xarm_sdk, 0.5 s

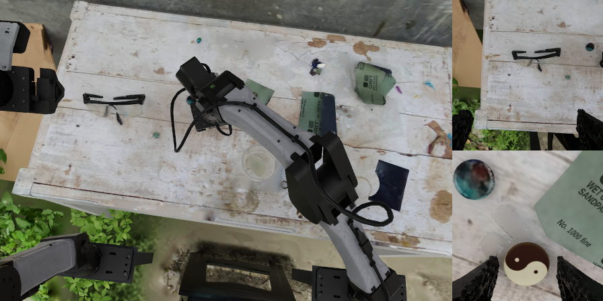R 377 65 14, 23 8 -97, 34 -94 0, 54. L 275 355 302, 45 0 -89, 1 -100 0, 94. Camera 41 9 806, 30 2 -95, 10 -99 1
right.set_servo_cartesian([377.3, 65.2, 14.1, 179.8, -14.0, 20.2])
right.set_gripper_position(487)
left.set_servo_cartesian([275.4, 354.9, 302.4, 179.9, -26.7, 0.7])
left.set_gripper_position(850)

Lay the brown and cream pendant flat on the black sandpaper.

right.set_servo_cartesian([376.1, 65.2, 12.3, 179.7, -14.0, 19.9])
right.set_gripper_position(388)
left.set_servo_cartesian([275.2, 354.9, 302.5, 179.9, -26.7, 0.6])
